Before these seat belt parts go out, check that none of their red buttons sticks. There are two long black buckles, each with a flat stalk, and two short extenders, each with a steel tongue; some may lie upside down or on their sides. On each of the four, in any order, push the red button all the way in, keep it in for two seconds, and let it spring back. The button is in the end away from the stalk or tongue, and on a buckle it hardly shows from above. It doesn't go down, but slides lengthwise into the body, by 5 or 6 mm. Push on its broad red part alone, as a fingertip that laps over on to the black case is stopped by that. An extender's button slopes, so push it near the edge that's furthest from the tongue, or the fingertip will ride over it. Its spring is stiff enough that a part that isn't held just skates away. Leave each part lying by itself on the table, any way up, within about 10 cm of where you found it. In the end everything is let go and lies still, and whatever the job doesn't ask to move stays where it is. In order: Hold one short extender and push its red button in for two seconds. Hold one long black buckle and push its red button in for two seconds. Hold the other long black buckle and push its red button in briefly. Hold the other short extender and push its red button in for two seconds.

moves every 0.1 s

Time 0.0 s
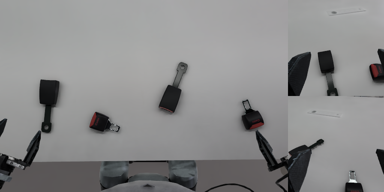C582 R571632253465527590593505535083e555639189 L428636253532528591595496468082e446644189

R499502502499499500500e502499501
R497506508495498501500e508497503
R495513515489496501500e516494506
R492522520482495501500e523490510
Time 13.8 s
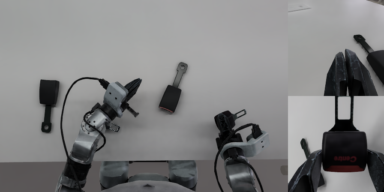C582 R554667255506571571539564433052e549633177 L499663284567523571574490433000e450650208

L570496483509515504500e508502519
L567495477509515504500e508502518
L563495472510515504500e508501517
L559494469511515503500e508501516
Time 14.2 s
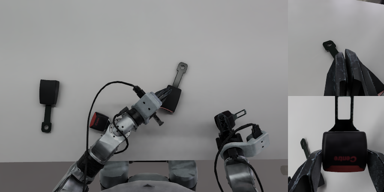C582 R554667255506571571539564433052e549633177 L519664277576521561562501422000e452650214

L554494466511514503500e507500516
L549494464511514502500e507500515
L543494463511514502500e507499514
L538495463511513501500e507499512
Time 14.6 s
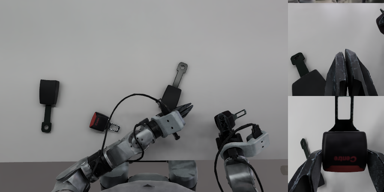C582 R554667255506571571539564433052e549633177 L533664266583519552550513414000e454650218

L533494463511513501500e506499512
L528494465510512500500e506499511
L524494468510511500500e505499510
L520495471509510500500e505499508
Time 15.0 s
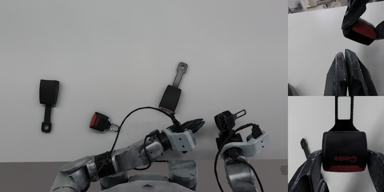C582 R554667255506571571539564433052e549633177 L541665255589517543539522411000e455650221

L517494474508509499500e505499508
L514494478507507499500e504499507
L511493483505506498500e504499506
L509492488504505498500e503500504
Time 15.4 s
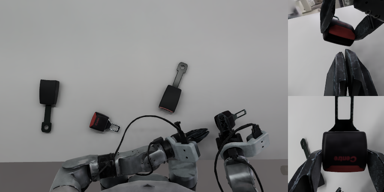C582 R554667255506571571539564433052e549633177 L543666249591516538533527410000e455650223

L507491493503503498500e503500503
L506492496503502498500
L506492497503502498500
L506491498503502498500
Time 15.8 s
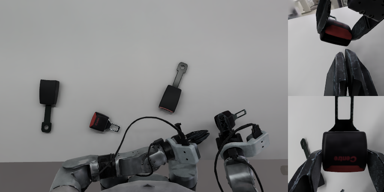C582 R554667255506571571539564433052e549633177 L543666248591516538533527410000e456650223

L506490498503502498500
L506490498503502498500
L504492498502502498500
L502495498
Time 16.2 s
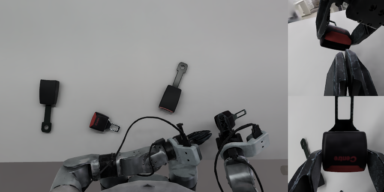C582 R554667255506571571539564433052e549633177 L544664247592514537532529410000e456650224

L502497499
L501498499
hold
hold
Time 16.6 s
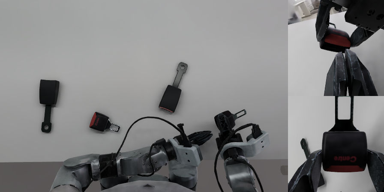C582 R554667255506571571539564433052e549633177 L545664247592513536532529410000e457650224

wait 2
L507501504
L513500507
L511502508
L508503508
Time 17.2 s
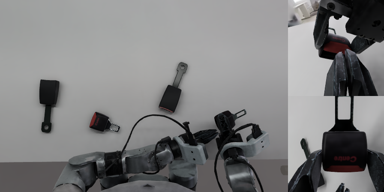C582 R554667255506571571539564433052e549633177 L549663248593512536531529410000e460650225

L507503508
L506502506
L505503506
L505502506
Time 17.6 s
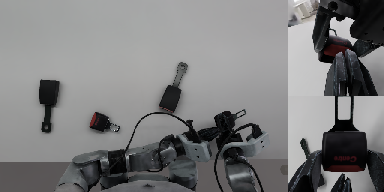C582 R554667255506570571539564433052e549633177 L551663250593512536531529410000e462650226

L505501506
L504502507
R498501500 L504503508
R498500500 L503504508
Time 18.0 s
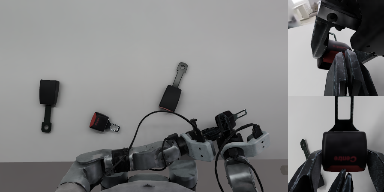C582 R554667255506571571538564433052e549633177 L554662250593511534530529409000e464649226

L502505509499497502500
L500506508499497502500
L498506508499497502500
L497507508499497503500
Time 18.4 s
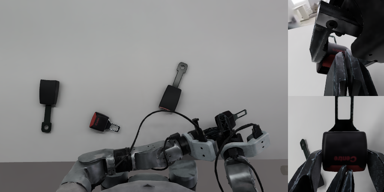C582 R554667255506571570539564433052e549633177 L555662250593510534530529409000e465649227

L497507508499497503500
L497506508499497503500
L497506508499497503500
L497506507500497503500
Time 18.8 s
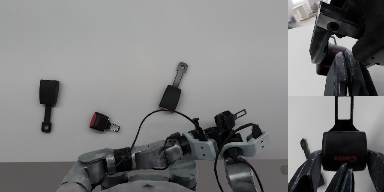C582 R554667255506571571539564433052e549633177 L555662250593511534530528409000e466649227

L497506506500498502500
L497506506500498502500
L496506506500498502500
L496507506500497503500
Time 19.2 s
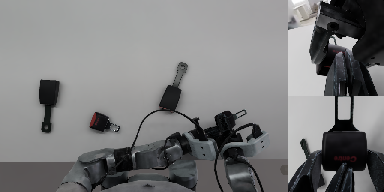C582 R554667255506571571538564433052e549633177 L555661250594510534530528409000e466649227

L496506506500497503500
L496506506500497503500
L496506506500497502500
L496506506500498502500
